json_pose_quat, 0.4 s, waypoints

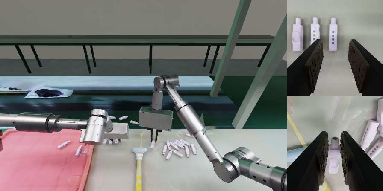R 527 -49 57, -15 3 -99, -23 -97 1, 13. L 530 142 55, 42 0 -91, -1 -100 0, 30. Base. Camera 78 1 615, 83 0 -55, 1 -100 0
{"right": {"position": [0.527, -0.049, 0.057], "rotation": [0.005, -0.990, 0.116, 0.077], "gripper": 0.013}, "left": {"position": [0.530, 0.142, 0.055], "rotation": [0.001, 0.976, -0.003, 0.216], "gripper": 0.030}, "base": [0.000, 0.000, 0.000]}

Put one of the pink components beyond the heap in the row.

{"right": {"position": [0.519, -0.041, 0.056], "rotation": [0.007, -0.989, 0.125, 0.081], "gripper": 0.010}}
